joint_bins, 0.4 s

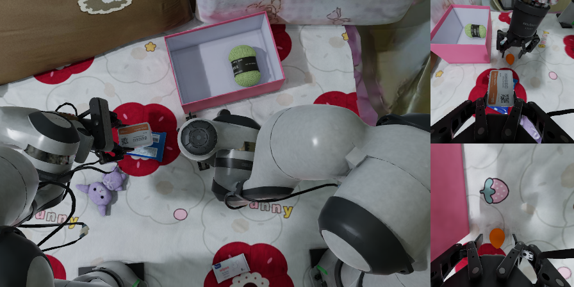R joints 29 20 13 -139 -41 166 159, 365 57 23, 19 3 -98, -96 -18 -19, 75. L joints -11 -3 16 -157 -60 140 140, 380 236 83, 8 -57 -82, -99 -12 -2, 59. Camera 113 26 1111, 22 -2 -97, -7 -100 0

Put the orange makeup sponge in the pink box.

147 128 111 127 139 133 122 178 128 128 128 128 128 128 128 109
